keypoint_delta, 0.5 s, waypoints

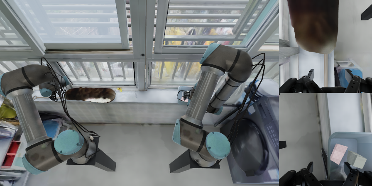R 412 1211 636, 2 99 14, 14 -14 98, 79. L -797 1258 731, 0 100 0, -5 0 -100, 81. Camera 1310, -2 86 52, 100 2 0

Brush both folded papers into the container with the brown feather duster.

R500459487498501492501499507 L499467476500501493501501507
